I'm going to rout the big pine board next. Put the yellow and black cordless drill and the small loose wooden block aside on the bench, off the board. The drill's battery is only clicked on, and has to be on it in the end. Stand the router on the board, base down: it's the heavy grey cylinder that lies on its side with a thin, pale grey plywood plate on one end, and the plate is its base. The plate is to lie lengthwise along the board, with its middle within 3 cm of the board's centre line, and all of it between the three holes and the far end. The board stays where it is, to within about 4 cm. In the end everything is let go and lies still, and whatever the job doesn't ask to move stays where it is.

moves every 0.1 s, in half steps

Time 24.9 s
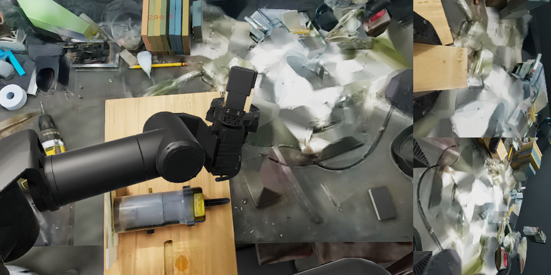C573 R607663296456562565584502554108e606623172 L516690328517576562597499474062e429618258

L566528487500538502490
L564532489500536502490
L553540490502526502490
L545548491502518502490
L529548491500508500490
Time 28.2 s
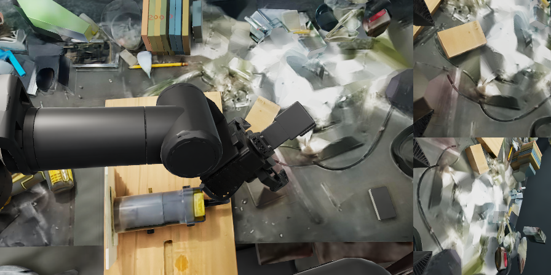C573 R607663296456562565584502554108e606623172 L526678294533590528552508415109e431591268

L360508383477564562500e524366521
L319492397474552567500e525366509
L298472416474538569500e527376497
L308456438479526564500e525392491
L344452458484516551500e522418486
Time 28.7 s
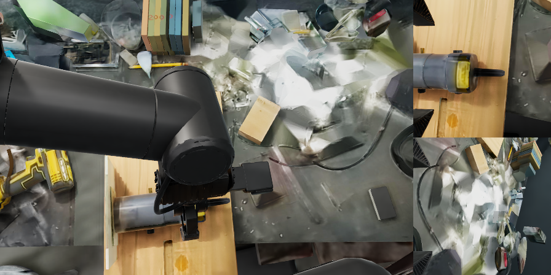C573 R607663296456562565584502554108e606623172 L482673270484599499513501401109e437563270

L402462477490508531500e513448489
L460482493496502514500e507478495
L492496499
hold
hold
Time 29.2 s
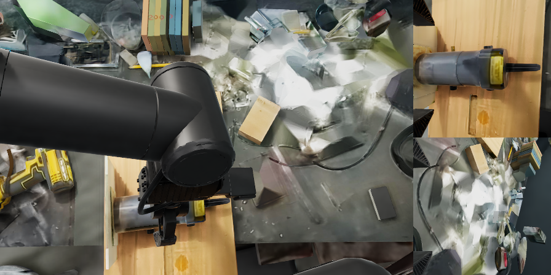C573 R607663296456562565584502554108e606623172 L473670268474597497511500401109e438558269

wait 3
L498530500
L496560500
L497554494
L497554494
L498566500500498498500
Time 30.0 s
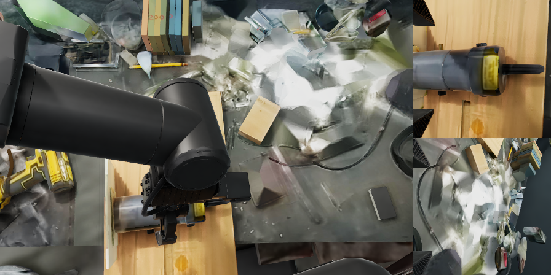C573 R607663296456562565584502554108e606623172 L473682269474597498511500401109e439566271

L497554494
L491554493
L486564498
L487548492e486554500
L491534491e484546498
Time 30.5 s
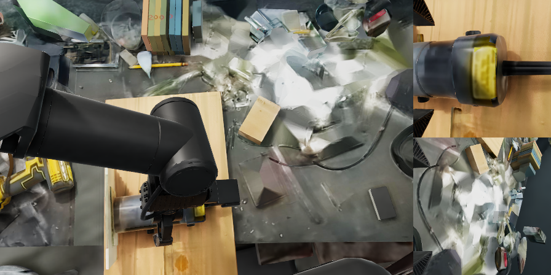C573 R607663296456562565584502554108e606623172 L470694268474597497511500401109e438577272

L496534498
L496526498
L496514496
L500506498500500500460
L500502500500500500460
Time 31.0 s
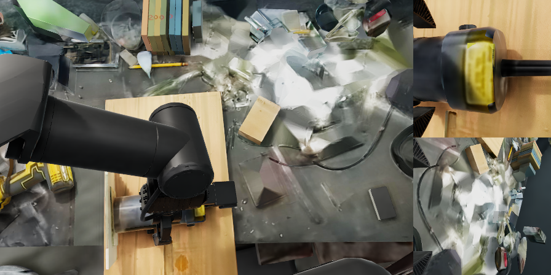C573 R607663296456562565584502554108e606623172 L469698267474597497511500401099e436581272

L500502500500500500460
L502502502500500500470
L502502502500500500470
L502502502500500500470
hold
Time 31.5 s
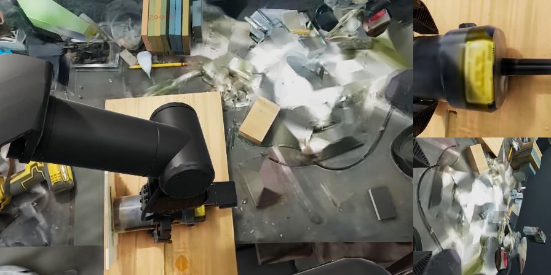C573 R607663296456562565584502554108e606623172 L469698267474596496512499401094e437581272

hold
L502494502
L502486502
L502472502
L502460504e486476496
L501448510e485466494
L503442508
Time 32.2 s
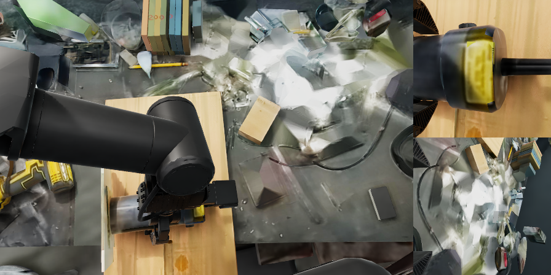C573 R607663296456562565584502554108e606623172 L469693266474596495512498401094e435577271

L503460508
L503482510
L501492508
L501492506
L501494506
L501494506
L501494506
L501494506
L502494504
L502494504
L502494504
L502494504
L502496504
L502496502
L502496502
L502496502
L502496504
L502496504
L500496502
L500496502
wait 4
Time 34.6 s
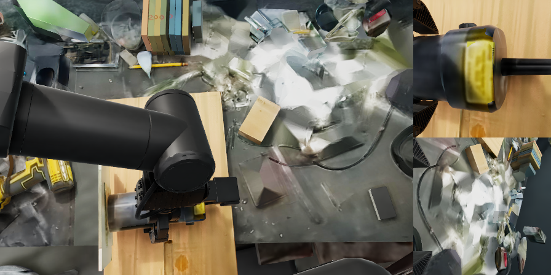C573 R607663296456562565584502554108e606623172 L469688267474597496512499401094e435574271

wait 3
L502486502502500484490
L504470502504502468490
L506462505502500462490
L511460505503502460490e393474429
L515462512505502460490e402472422
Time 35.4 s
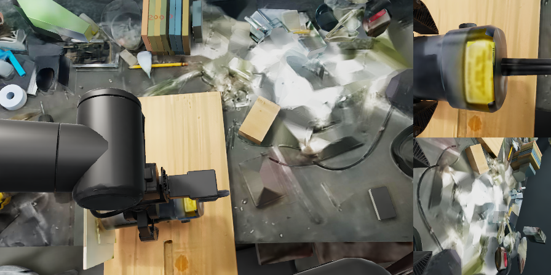C573 R607663296456562565584502554108e606623172 L470680269502600498510498400094e411571257

L510462515504502462490
L510466515502500462490
L514468520502500462490
L515470524504502462490
L517472526504502462490
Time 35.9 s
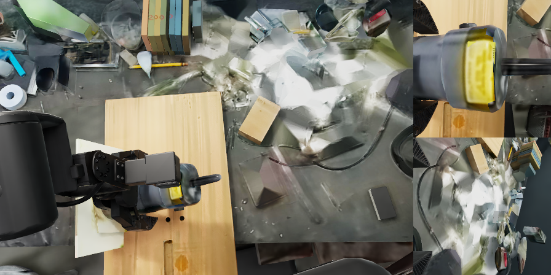C573 R607663296456562565584502554108e606623172 L472673273531595500508497400094e393570237

L519476528503502460490
L518480532503502460490
L516484534502502462490
L519486528502502462490
L523488531503502460490
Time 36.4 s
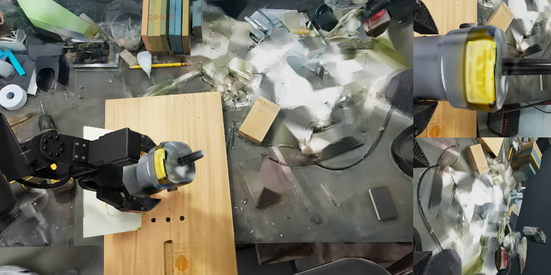C573 R607663296456562565584502554108e606623172 L477667282563578501505498400094e386578225

L523490531503502460490
L523492531503504460490
L522490533503504460490
L526490533503504460490
L526492533503504458490
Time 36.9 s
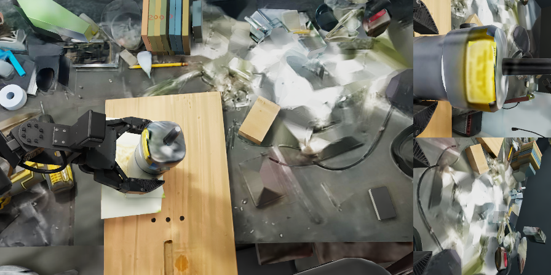C573 R607663296456562565584502554108e606623172 L481667290585553501503498400094e388588228

L527494531503504458490
L526496533505502458490
L527498531505504458490
L527498531505504458490
L525508529503502472490
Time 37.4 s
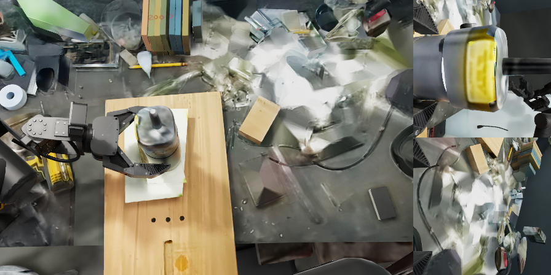C573 R607663296456562565584502554108e606623172 L485669299597524500501498400094e397604237

L523516527504500484490
L516502516505502491490
L513496508505502493490
L510498503505502493490
L510502503505500493490
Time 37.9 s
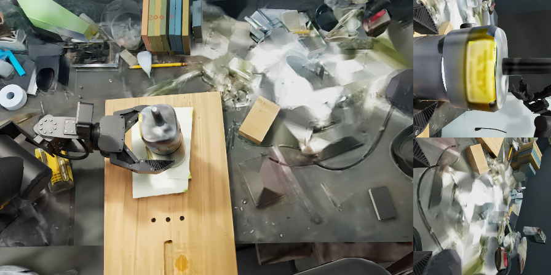C573 R607663296456562565584502554108e606623172 L486675301598521500501498400094e402611241

L508500501505500494490
L506496501505502494490
L508494503505502494490
L510494503503502494490
L508496501503500494490
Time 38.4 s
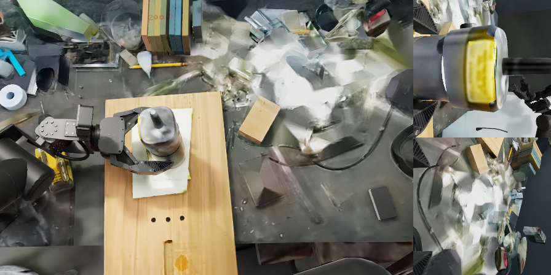C573 R607663296456562565584502554108e606623172 L485677301598520500500499400094e404613241

L508500501
L508504501
L508502501
L508500501
L508500501
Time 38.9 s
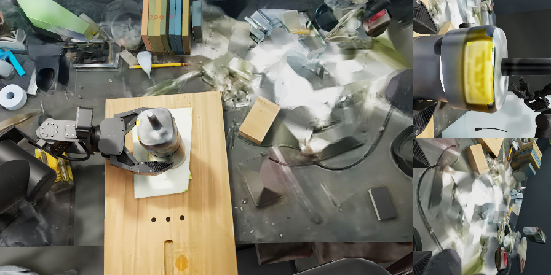C573 R607663296456562565584502554108e606623172 L485677301598519500500500400093e405615241

L508500501
L508500501
L508500501
L508500501
L508500501
L508500501
L508500501
L508500501
L508500501
L508500501
L508500501500500498516
L508500501500500498516
L508500501500500498514
L503506492500502500507
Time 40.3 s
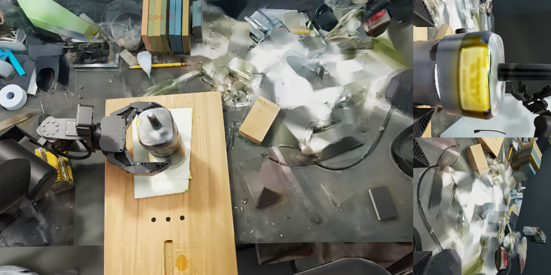C573 R607663296456562565584502554108e606623172 L486676303598518501501500400108e405615241

L503506490
L503506490
L505506491
L505506491
L475496489
L447488490
L434486494
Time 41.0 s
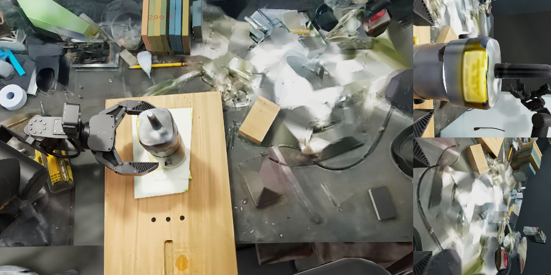C573 R607663296456562565584502554108e606623172 L479674303598518500500500400109e403614240

L459494493
L469496492
L469496490
L467496492
L475498491
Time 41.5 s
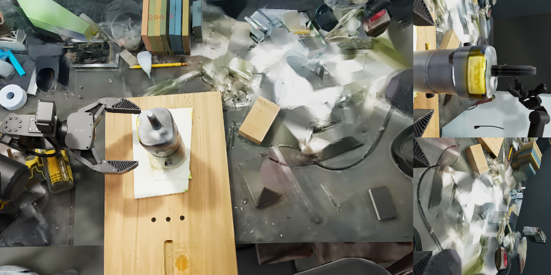C573 R607663296456562565584502554108e606623172 L471671303598518501501500400109e401612238

L481500492
L483502492
L487502490
L489504491
L489502491
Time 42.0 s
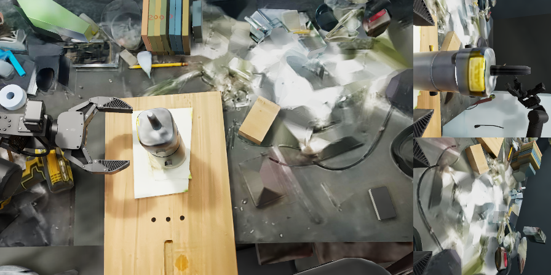C573 R607663296456562565584502554108e606623172 L467670303598518501501501400109e400611237

L489502491
L489504493
L493506491
L499508492
L501508490
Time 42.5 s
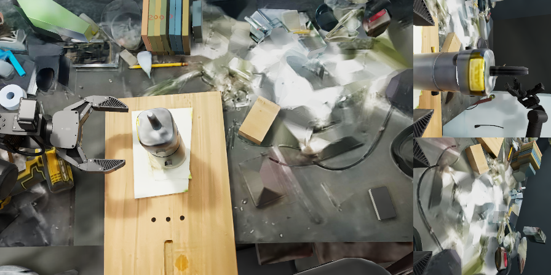C573 R607663296456562565584502554108e606623172 L465669303598518501501501400109e400611237

L501508490
L501508490
L501508490
L503508490
L503508488
L503508488
L503508488
L503508490
L501508490
L501508490
L501508490
L501508490
L501508490
L501508490
L501508492
L501506494
L502504496
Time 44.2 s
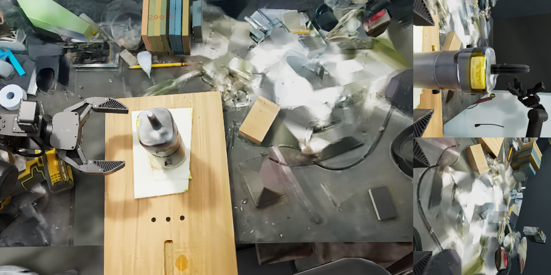C573 R607663296456562565584502554108e606623172 L465670302598518500500501400109e400611237

L502504496
L502504496
L502502496
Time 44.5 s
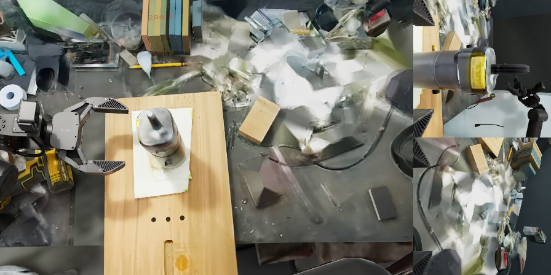C573 R607663296456562565584502554108e606623172 L465670302598518500500501400109e400611237

done
